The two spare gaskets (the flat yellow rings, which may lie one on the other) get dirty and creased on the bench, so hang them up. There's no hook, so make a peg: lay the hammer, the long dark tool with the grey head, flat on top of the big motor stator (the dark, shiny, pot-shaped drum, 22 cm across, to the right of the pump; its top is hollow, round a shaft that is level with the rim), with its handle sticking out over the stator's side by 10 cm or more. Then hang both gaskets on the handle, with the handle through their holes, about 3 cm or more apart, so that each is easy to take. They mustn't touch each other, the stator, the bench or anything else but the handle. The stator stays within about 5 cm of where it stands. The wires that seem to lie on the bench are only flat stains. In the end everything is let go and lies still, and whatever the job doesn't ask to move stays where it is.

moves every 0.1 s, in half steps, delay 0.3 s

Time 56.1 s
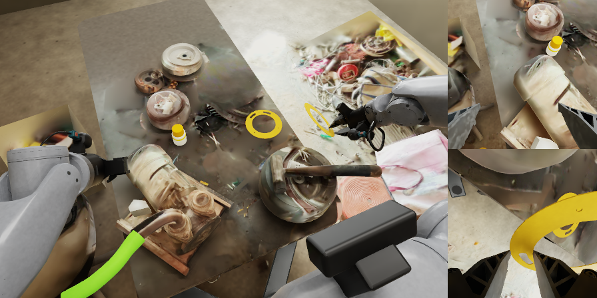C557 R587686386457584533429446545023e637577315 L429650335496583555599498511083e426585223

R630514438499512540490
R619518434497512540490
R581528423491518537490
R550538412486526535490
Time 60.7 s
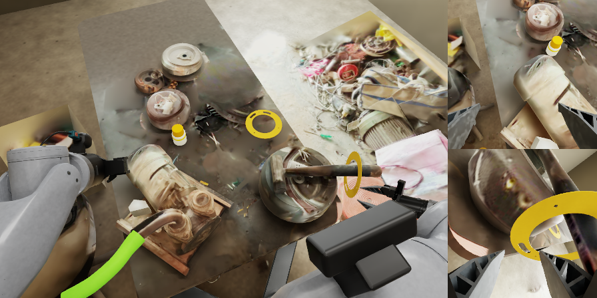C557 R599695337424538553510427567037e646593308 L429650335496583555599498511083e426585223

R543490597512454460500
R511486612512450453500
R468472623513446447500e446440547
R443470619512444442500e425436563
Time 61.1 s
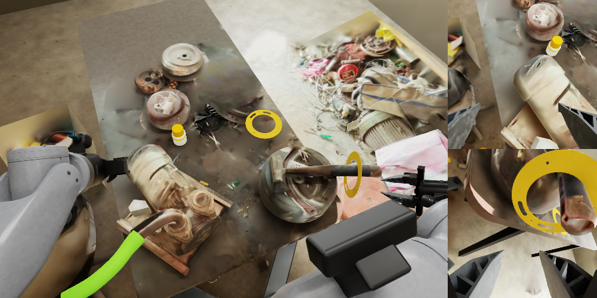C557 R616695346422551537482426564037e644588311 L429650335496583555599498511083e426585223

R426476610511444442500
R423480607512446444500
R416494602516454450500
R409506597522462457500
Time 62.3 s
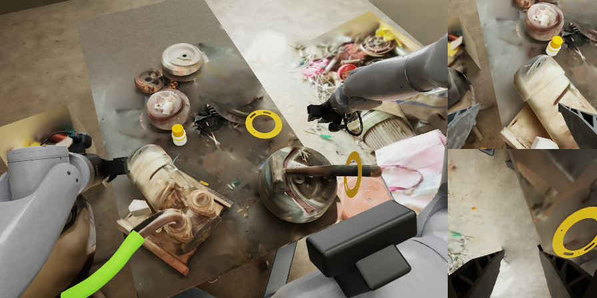C557 R573697407477591534403478494037e596576339 L429650335496583555599498511083e426585223

R430554534521488485500
R451552519513492490500
R478540506507496494500
R490528498
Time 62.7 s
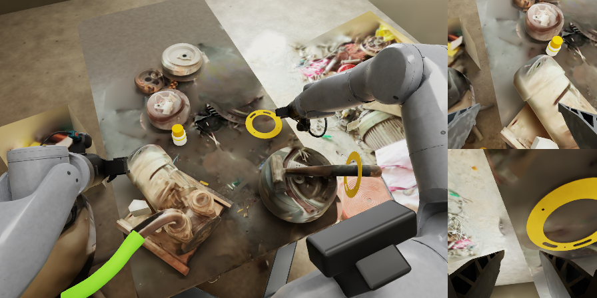C557 R556704420485584552402494482037e579586344 L429650335496583555599498511083e426585223

R500516496
R501508498
hold
hold
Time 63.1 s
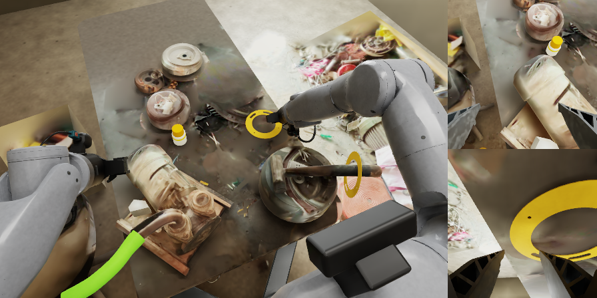C557 R549711423487582556402500478037e573595344 L429650335496583555599498511083e426585223

hold
R500508500
R501514503
R501520503
R500522500
R499518497
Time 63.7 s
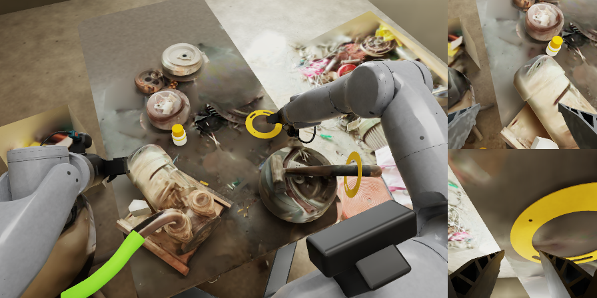C557 R550712423488582556402500478037e573596344 L429650335496583555599498511083e426585223

R499512497
R498506499
R499504497
R500504496
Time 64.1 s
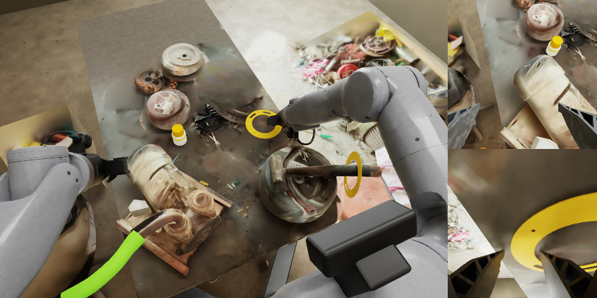C557 R550715424488582557402500478037e572599345 L429650335496583555599498511083e426585223

R500504496
R500504496
R500504496
R500504496
R501504498
R501504496
R501506496
R501506496498500499475
R501504496498500499475
R502504494498500499484
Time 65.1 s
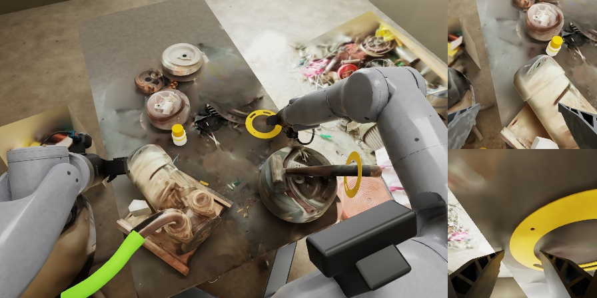C557 R550715424487581557402500478037e572599345 L429650335496583555599498511083e426585223

R500504494498500499489
R500504494498500499489
R502504494498500499489
R502496494
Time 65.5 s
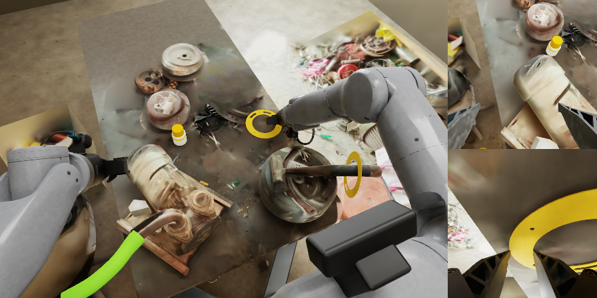C557 R550715424487581557402500478023e572599345 L429650335496583555599498511083e426585223

R502486494
R503462497
R507440503
R509438510
R509452510
R508472507
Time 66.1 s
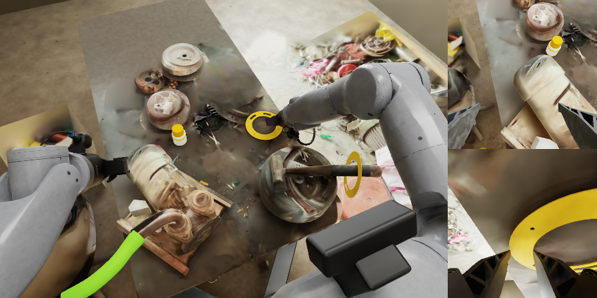C557 R549713422487583555403500477023e573596344 L429650335496583555599498511083e426585223

R505484509
R506492507
R506494507
R506494507
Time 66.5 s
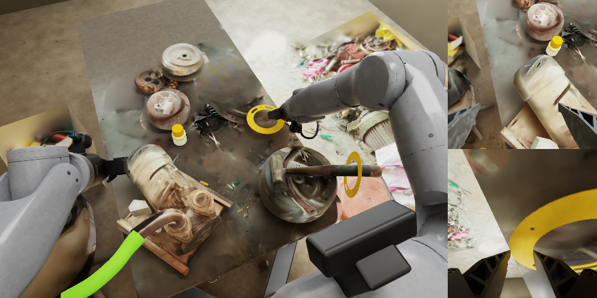C557 R550706422487582555403500477023e574589344 L429650335496583555599498511083e426585223

R504494506
R502494505
R501496503
hold
hold
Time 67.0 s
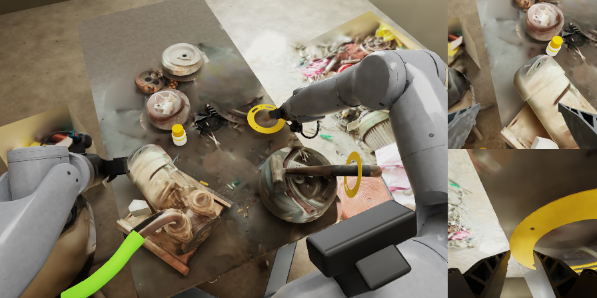C557 R550705422487582556403500478023e574589344 L429650335496583555599498511083e426585223

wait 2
R513494494497502507490
R524488488492504514490
R552472473482510527490
R569460463474514539490
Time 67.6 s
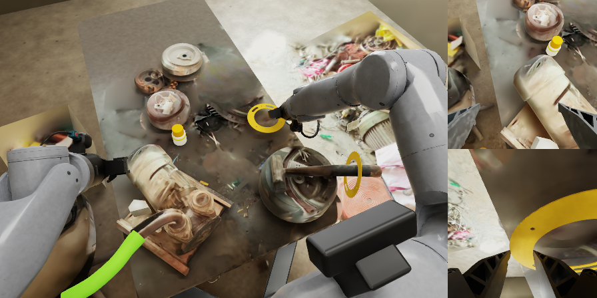C557 R551705422487582556402499478023e576588343 L429650335496583555599498511083e426585223

R596446454466520551490
R608438451463522560490
R616438447463526560490
R617444446465526559490
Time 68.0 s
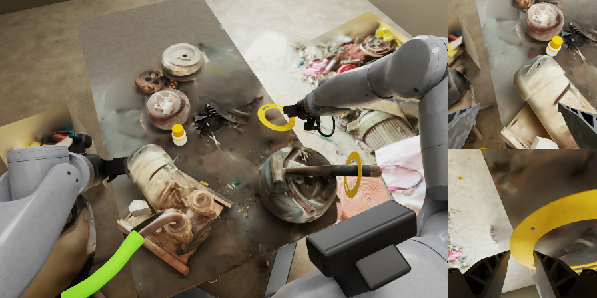C557 R560700415471585544404475485023e590583342 L429650335496583555599498511083e426585223

R611458439472526553490
R612472431475530546490
R604488419480530539490
R600496413483530536490
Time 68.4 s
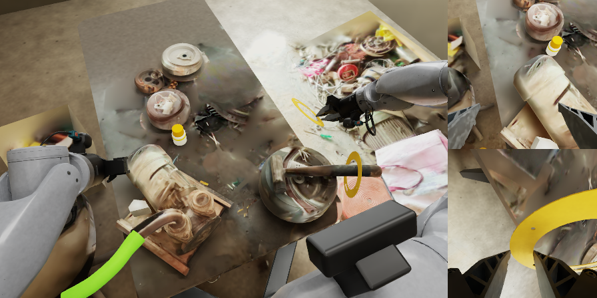C557 R581689403442577527422438510023e616580333 L429650335496583555599498511083e426585223

R597502410483530536490e576522429
R596502411484532535490e558522441
R592504410485532533490
R589506408483530532490
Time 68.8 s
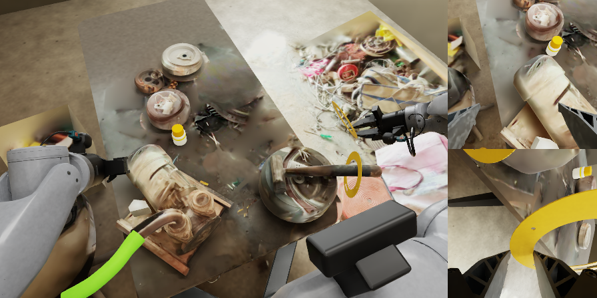C557 R602687386429564530446423534023e634584321 L429650335496583555599498511083e426585223

R567516404481530531490
R545524399482532529490
R504532394481530527490
R477538392480530524490
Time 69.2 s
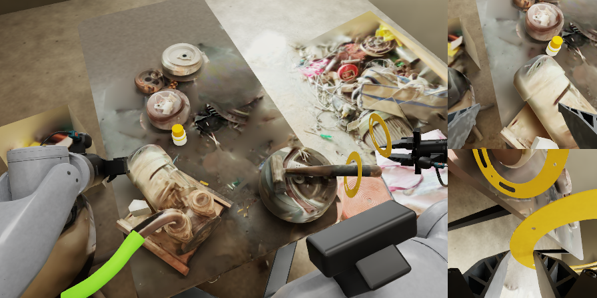C557 R620687367422550539474419552023e643588313 L429650335496583555599498511083e426585223

R460532411483524521490
R459526430487518516490
R467512463494512509490
R478506480497506503490
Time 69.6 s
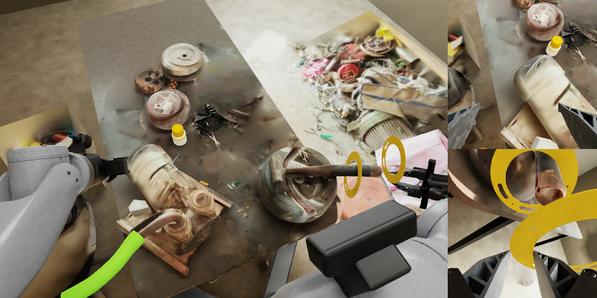C557 R620693347423541550501423564023e645592310 L429650335496583555599498511083e426585223

R490502494
hold
hold
hold
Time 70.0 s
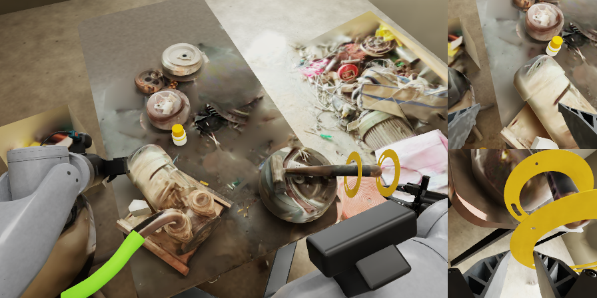C557 R614695340425539553510427567023e646594309 L429650335496583555599498511083e426585223

R493500501
R485500500
R467500502
R454502503
R449500503
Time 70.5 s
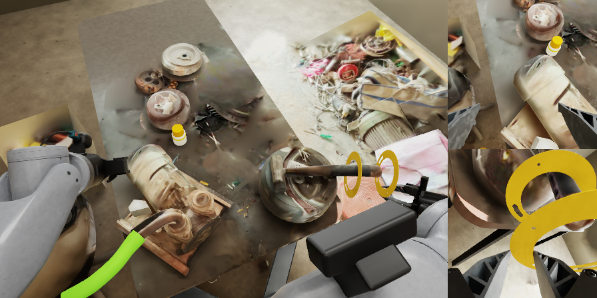C557 R613696340425539553510427567023e646594309 L429650335496583555599498511083e426585223

R451500504
R466506504
R481508505
R492508503
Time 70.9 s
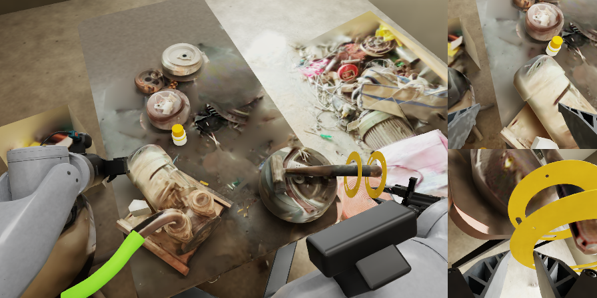C557 R605697340425540553509427568023e646593310 L429650335496583555599498511083e426585223

R497506503
R499504504502500501519
R499500504502500501519
R499498504500500500514
